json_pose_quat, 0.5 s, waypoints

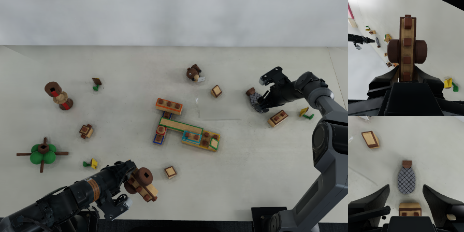R 431 -326 57, 30 20 -93, 54 -84 -1, 80. L 151 136 152, 51 -46 -73, -31 69 -65, 31. Camera 2 2 849, 42 1 -91, 1 -100 0
{"right": {"position": [0.431, -0.326, 0.057], "rotation": [0.054, -0.944, -0.275, -0.173], "gripper": 0.080}, "left": {"position": [0.151, 0.136, 0.152], "rotation": [0.199, -0.243, 0.898, -0.309], "gripper": 0.031}}

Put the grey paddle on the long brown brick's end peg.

{"right": {"position": [0.442, -0.321, 0.016], "rotation": [0.050, -0.944, -0.276, -0.174]}, "left": {"gripper": 0.000}}
